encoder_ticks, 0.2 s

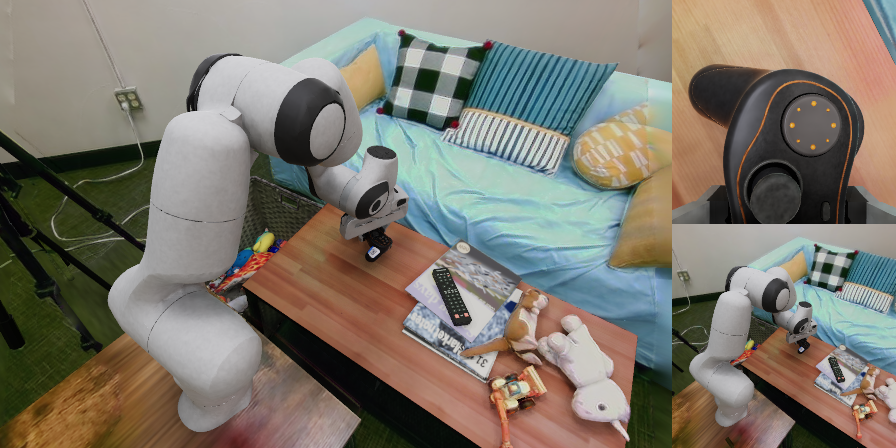R joints 4 28 -2 -128 3 157 -22, 540 19 515, 1 1 -100, 92 -40 0, 54. Camera -50 -322 1269, 53 43 -73, 63 -78 0
2096,2368,2025,591,2082,3829,1802,54

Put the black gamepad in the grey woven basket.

2118,2315,2022,573,2071,3791,1832,47
